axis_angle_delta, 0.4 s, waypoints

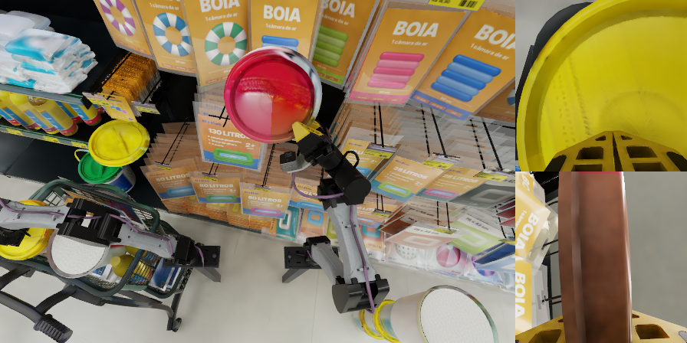R 182 -94 1420, 30 71 63, -93 7 37, 21. L 38 770 1015, 2 51 -86, 100 -8 -2, 0. Camera -172 2 1838, 49 -2 -87, 1 -100 2

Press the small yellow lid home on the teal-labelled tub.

right position: -0.1 0.2 0.3; rotation: -0.97 0.01 -0.24 1.4; gripper: 0.0
left position: 0.8 -1.6 -2.4; rotation: -0.97 -0.13 -0.20 2.9
